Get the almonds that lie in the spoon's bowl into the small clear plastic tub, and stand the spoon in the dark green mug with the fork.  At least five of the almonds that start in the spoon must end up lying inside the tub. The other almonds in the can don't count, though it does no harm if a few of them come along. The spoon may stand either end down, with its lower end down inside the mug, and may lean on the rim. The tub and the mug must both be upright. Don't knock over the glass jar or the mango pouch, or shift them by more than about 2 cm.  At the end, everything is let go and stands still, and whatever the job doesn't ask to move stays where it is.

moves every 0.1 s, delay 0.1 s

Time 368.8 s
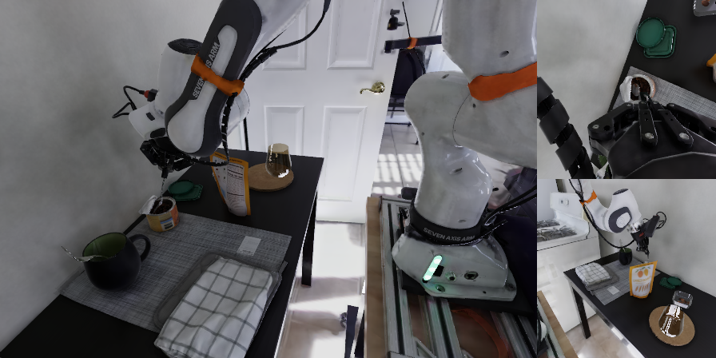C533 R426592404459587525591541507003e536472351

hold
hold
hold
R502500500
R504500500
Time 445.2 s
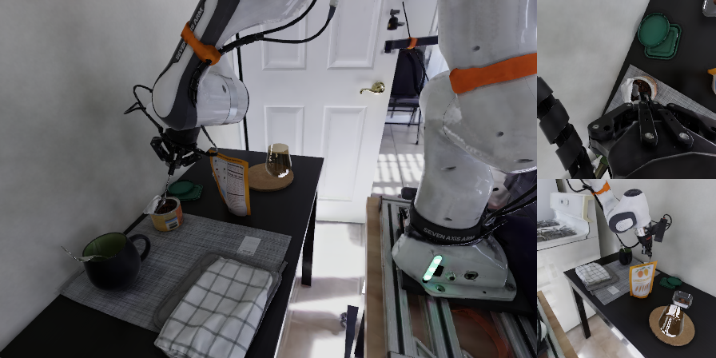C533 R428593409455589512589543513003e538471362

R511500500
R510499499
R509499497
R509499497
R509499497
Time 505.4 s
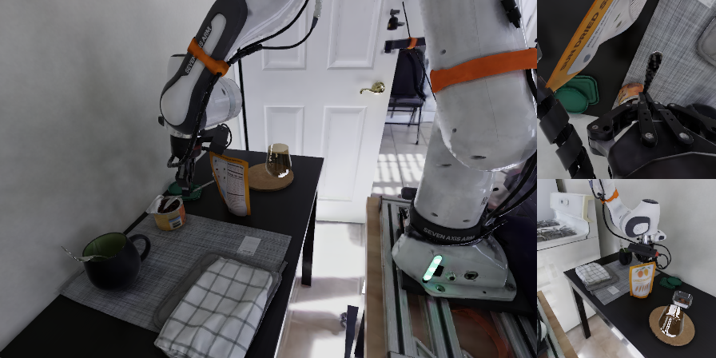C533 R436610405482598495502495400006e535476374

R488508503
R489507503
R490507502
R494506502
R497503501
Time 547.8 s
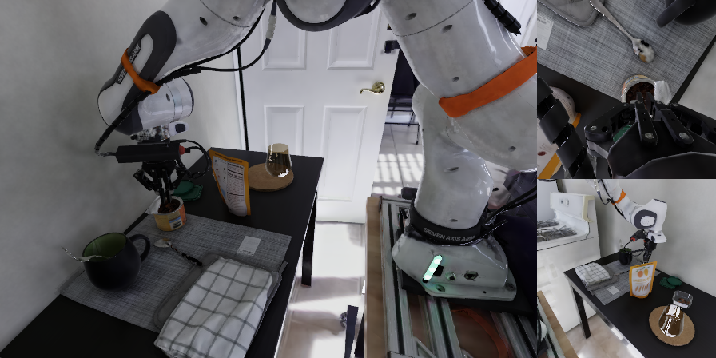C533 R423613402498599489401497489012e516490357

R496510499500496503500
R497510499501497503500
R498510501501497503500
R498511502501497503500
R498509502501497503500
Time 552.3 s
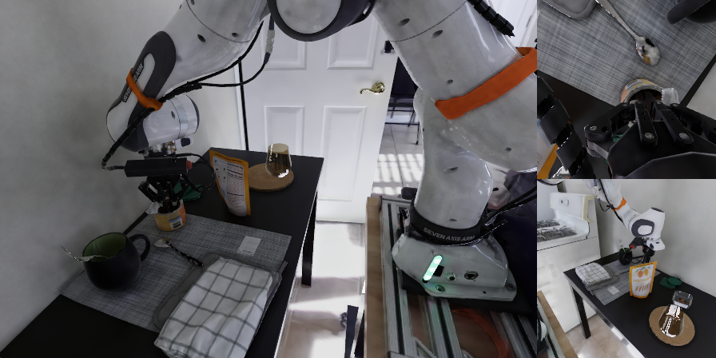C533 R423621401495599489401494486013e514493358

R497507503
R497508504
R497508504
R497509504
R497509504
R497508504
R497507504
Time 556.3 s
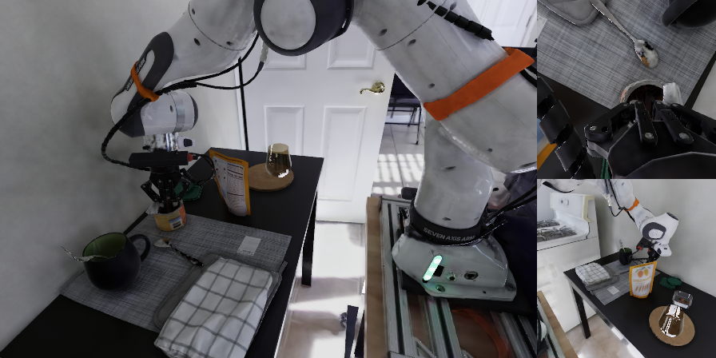C533 R423623402498595470401494486013e511498367

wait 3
R501498500
R501495500
R501489502
R501482504
R501476506
R502471509
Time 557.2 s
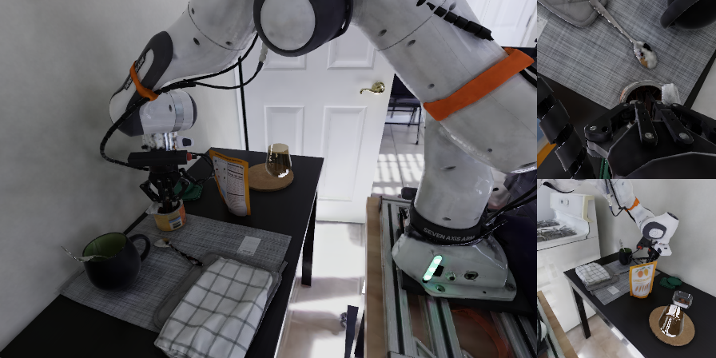C533 R422622402498595469401494486013e511498367

R503468512
R505467513
R506467515
R507467515
R507468515
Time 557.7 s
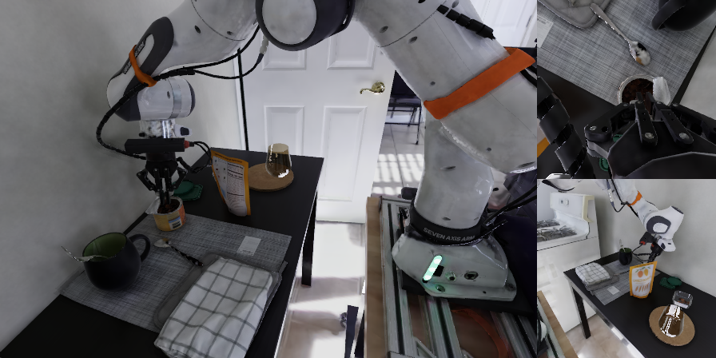C533 R421615405497595468401492486013e512497368

R507468515502501498500
R507475512502501498500
R507482508503501498500
R508487505503500498500
R508490503502500498500
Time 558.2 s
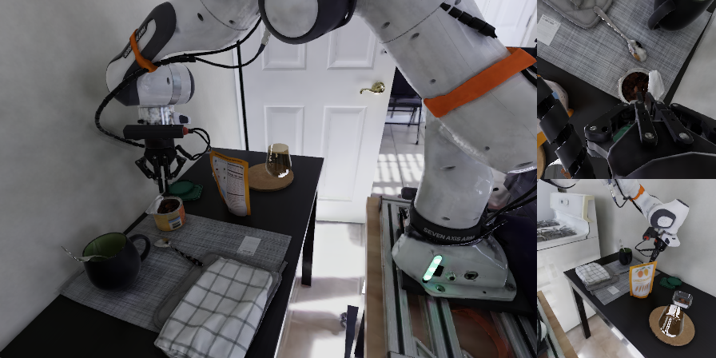C533 R420608408497595468401492486013e514495369

R508491503
R507490503
R506491502
R505492501
R505496500
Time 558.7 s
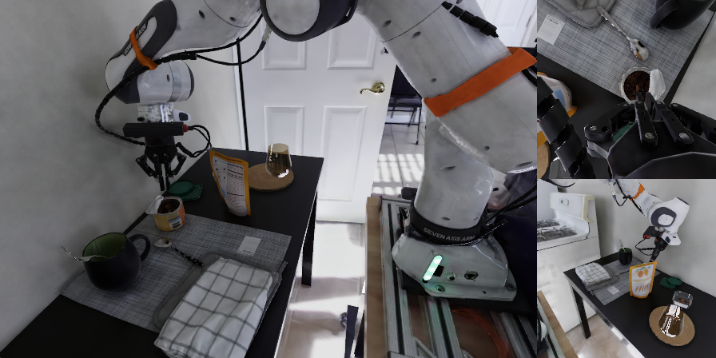C533 R421607409498595469401494486013e514494369

R504499499
R504502499
R502503498
R501502499
hold
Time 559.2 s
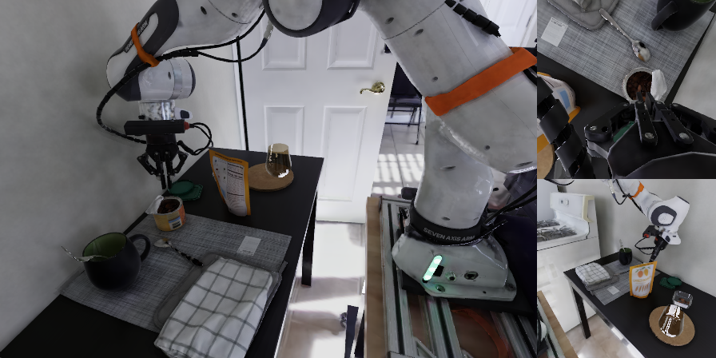C533 R423606409499595469401495486013e515493369

hold
R498500501
R498500501
R498500501
R498500501
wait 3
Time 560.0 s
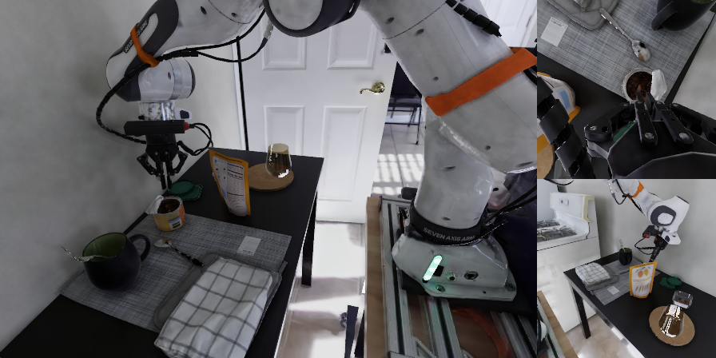C533 R422606409499595470401494486013e515493369

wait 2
R499509496
R498517492
R498524488
R496528486
R495524489
R494523491
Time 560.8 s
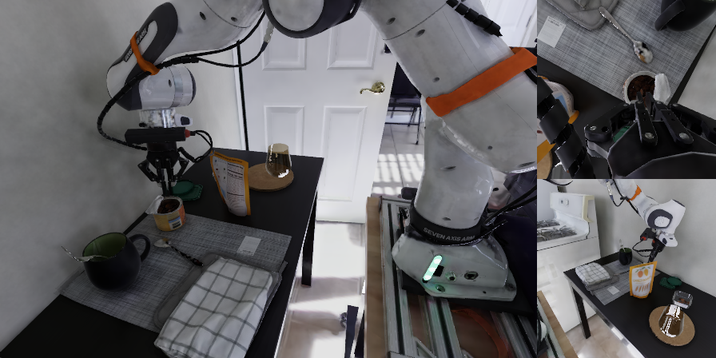C533 R423610406499596471401495486013e514493368

R494521493
R494517494
R494517494
R493516494
R493516494
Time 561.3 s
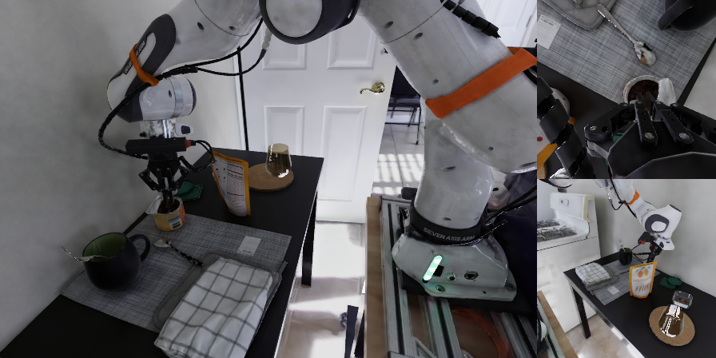C533 R423615404500596471401495486013e513495367

R493515495
R494515496
R494514496
R494514496
R494514496
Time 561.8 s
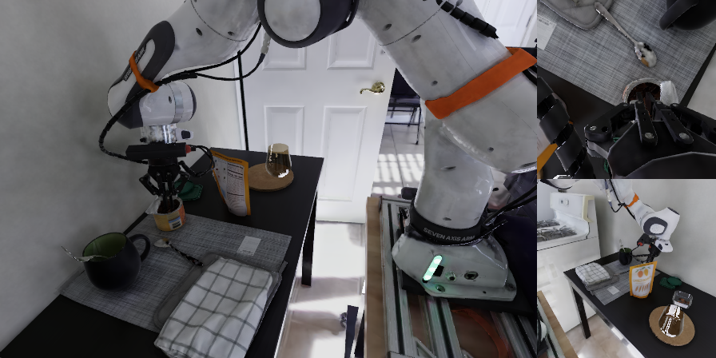C533 R423618403500596471401496486013e512496367

R494512497
R494510498
R494508498
R494507498
R494507499
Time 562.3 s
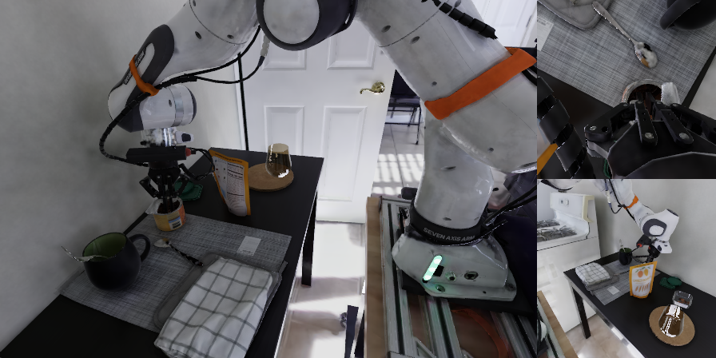C533 R423620402499596471401495487013e512497366

R495505500
R495503502
R496500502
R497499502
R499498501
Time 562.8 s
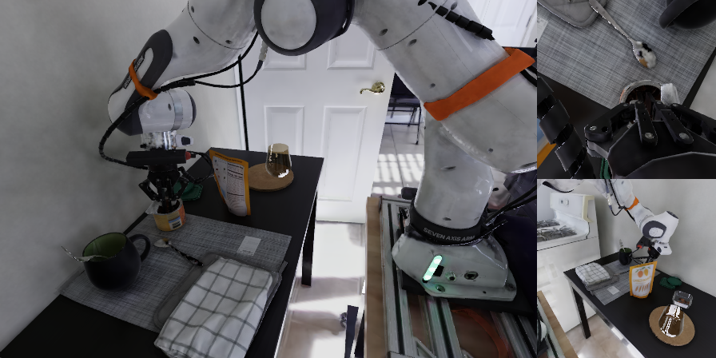C533 R422622402499595470401494486013e511498367

hold
hold
hold
R501500499
R501500499
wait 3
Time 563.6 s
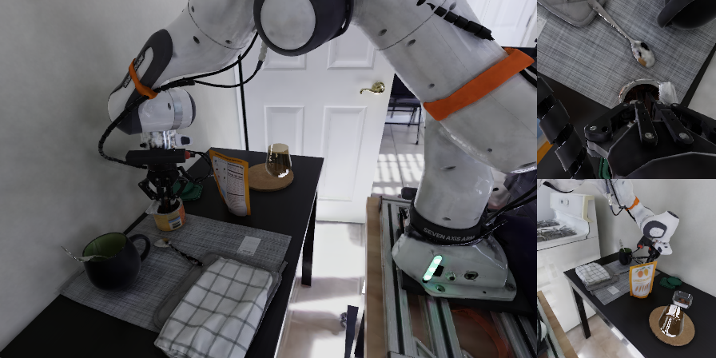C533 R421622402498595470401494486013e511498367

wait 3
R501501500
R501502500
R500503500
R500503500
R500503500
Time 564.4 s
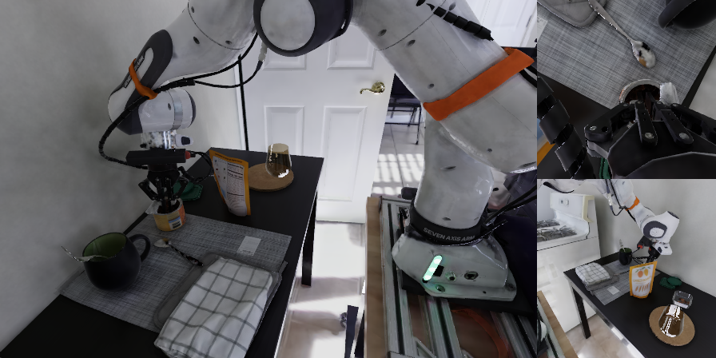C533 R422622402499595469401494486013e511499367

R500503500
R499503500
R499503500
R498503500
R498502501
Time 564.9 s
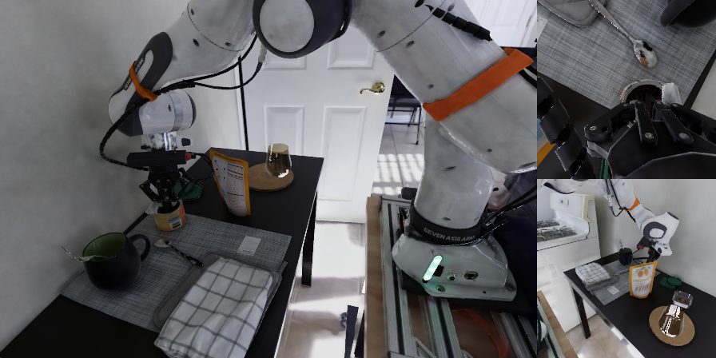C533 R422623402499595469401495486013e510499367

R498502501
R498502502
R498502502
R498502502
R499502502
R499502503
R499502503
R499502503
R499502503
R499502502
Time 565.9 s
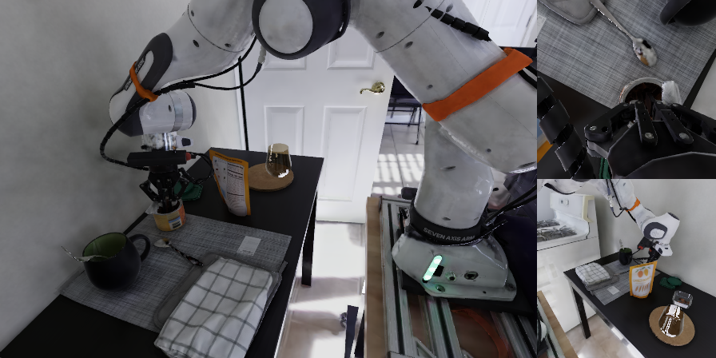C533 R422623403499595469401494486013e510500368

R499502501
R500502501
R500502501
R500502501
R500502501
R500502501
R500500499
R500498498
R500498498499500500500
R500498497498500500500
R500498496496500499500
R500497495495500499500
R500498496494500499500
R500498496494500499500
R500498496494500499500
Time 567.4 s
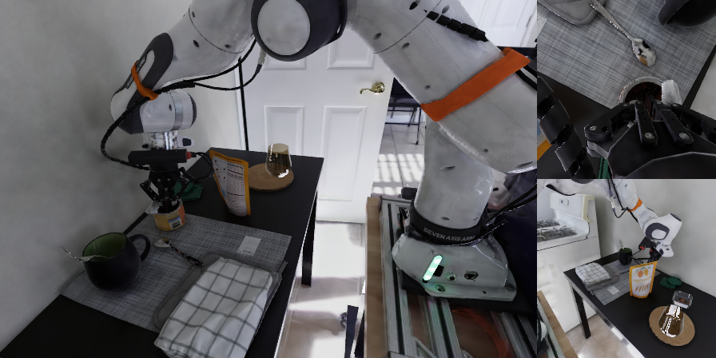C533 R421623403499594466401494487013e510501370

R500498496494500498500
R500498496493500498500
R500498496493499498500
R500498496493499498500
R500498496494499498500
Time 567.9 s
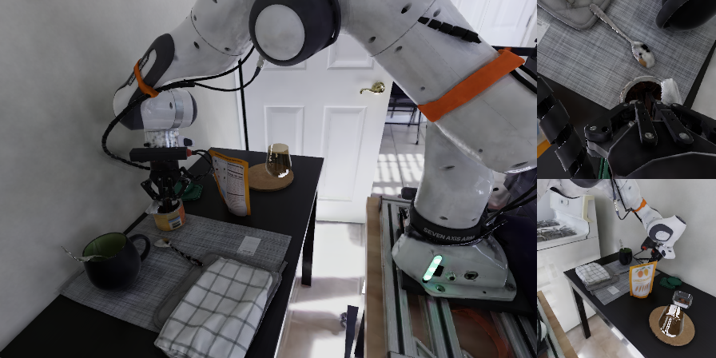C533 R421623403500591459401494487013e510503373

R500498496494500498500
R500499496494500498500
R500499496495500499500
R500500496497500499500
R500500496
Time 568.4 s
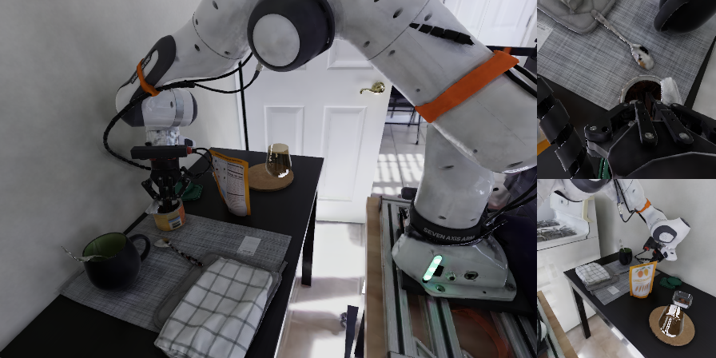C533 R421623403500589454401494488013e509505376

R501501496
R501501496
R501502496
R501502496
R501501496
R501501496
R501501496
R501501496
R501501496
R501501496
R501501496
R501501497
R500501498
R500501500
R500501501500499499500
R500501502
R500501504502500500500
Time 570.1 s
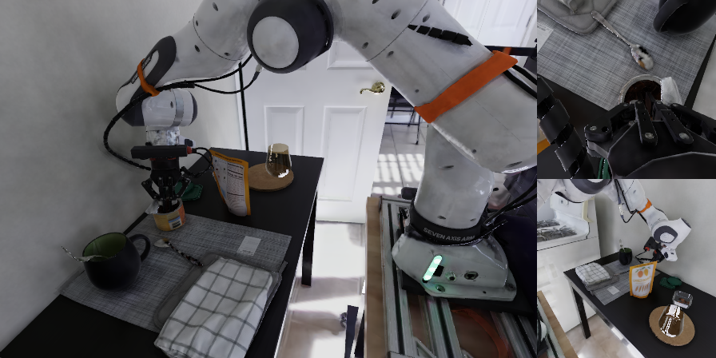C533 R421623403501588453401494488013e509506376

R500501504504500500500
R500501504506500500500
R500501504508500501500
R501502504510500501500
R503502504511500500500
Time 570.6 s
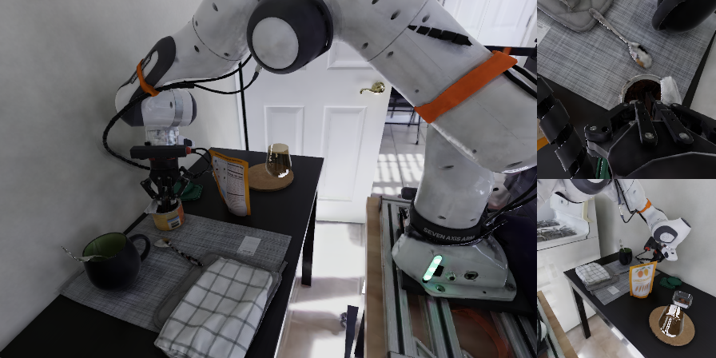C533 R420623404499589454401493488013e509506376

R507502503512500500500
R509502503513500499500
R511502503513500499500
R512502502510500498500
R512501502508501498500
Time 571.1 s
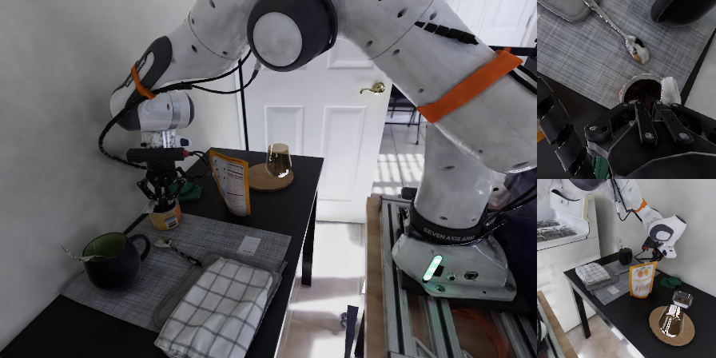C533 R418623404497593463401491486013e509504372

R513501501506501498500
R513501501505501497500
R513501501505501497500
R513501501504501497500
R513501501504501497500
R513501501504501497500
R513501501504501497500
R513501501504501497500
R513501501504501497500
R513501501504501497500
R513501501504501497500
R513501501504501497500
R513501501504501497500
R513501501504501497500
R513501501504501497500
R513501501504501497500
R513501501504501497500
R513501501504501497500
R513501501504501497500
R513501501504501497500
R513501501504501497500
R513501501504501497500
R513501501504501497500
R513501501504501497500
R513501501504501497494
R513501501504501497494
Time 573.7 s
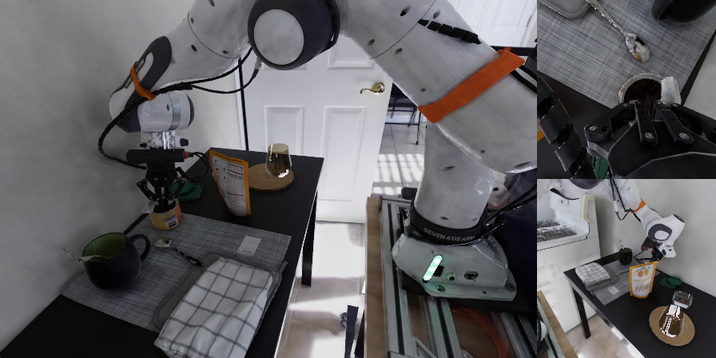C533 R418624405497593465401491486012e509504371

R513501501504501497495
R512500500504501497500
R512500500504501497500
R512500500504501497500
R512500500504501497500
R512500500504501497500
R512500500504501497500
R512500500504501497500
R512500500504501497500
R512500499504501497500
R512500500504501497500
R512500500504501497500
R512500500504501497500
R512500500504501497500
R512500500504501497500
R512500499504501497500
R512500500504501497500
R512500500504501497493
R512500500504501497493
R512500499504501497493
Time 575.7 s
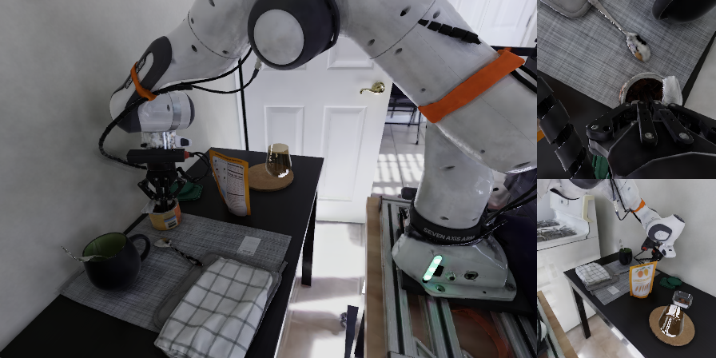C533 R418624405497594465401491486007e509503371

R512500499504501497493
R512500500504501497493
R512500499504501497493
R512500499504501497493
R512500499504501497493
R512500499504501497493
R512500500504501497493
R512500499504501497493
R512500499504501497493
R512500499504501497493
R512500499504501497493
R512500499504501497493
R512500499504501497493
R512500499504501497493
R512500499504501497493
R512500499504501497493
R510496500504501497493
R508491500504501497493
R506478502504501497493
R505464503504501497493
R508455514505501497493
R512448523505502497493
R518455533505502496493
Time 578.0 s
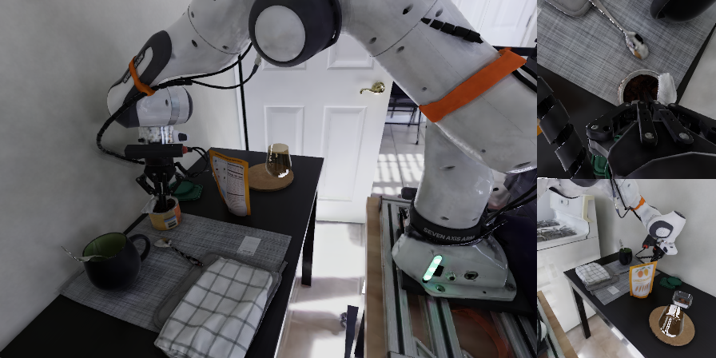C533 R417619408497595467402491485007e510502371

R523465539504502496493
R523475537504502496493
R523481539504501496493
R522482540504500496493
R520482537503499497493
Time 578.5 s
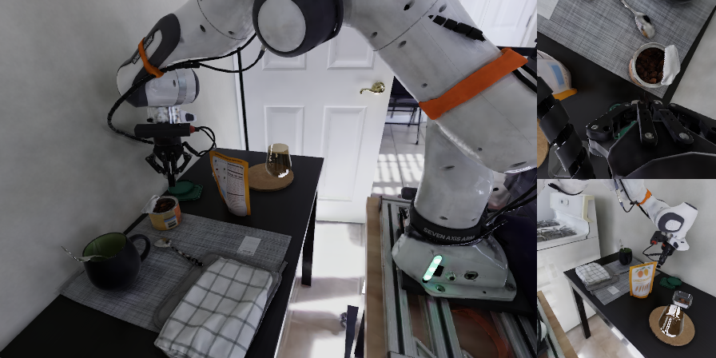C533 R422612422497596472401494487007e512499375

R520483539504499497493
R522485541504498497493
R521487538504498497493
R525492536504498496493
R530496536505499496493
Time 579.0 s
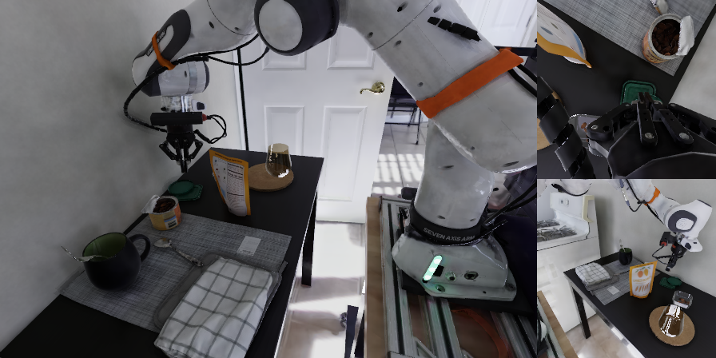C533 R428609437498597476401494486007e514499379

R530497531504499496493
R533499531505499497493
R536500531505499497493
R536500529505499497493
R538500529505499498493
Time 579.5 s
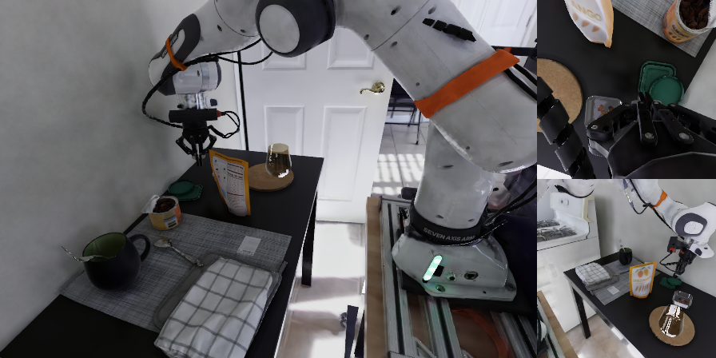C533 R438611450500598479401497486007e515500383

R539501530505499498493
R537500528505499498493
R535506525505499498493
R530510521505499498493
R525511516504499498493
